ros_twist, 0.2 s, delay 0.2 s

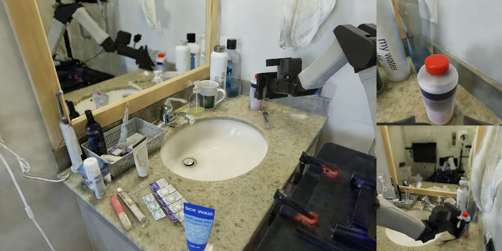R 462 -367 83, 75 -58 -32, -62 -79 0, 73. Camera 122 578 495, 53 -68 -50, -79 -61 -1

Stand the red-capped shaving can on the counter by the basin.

twist: {linear: {x: 0.034, y: -0.037, z: -0.004}, angular: {x: 0.00, y: 0.00, z: 0.00}}
gripper: {position: 0.073}
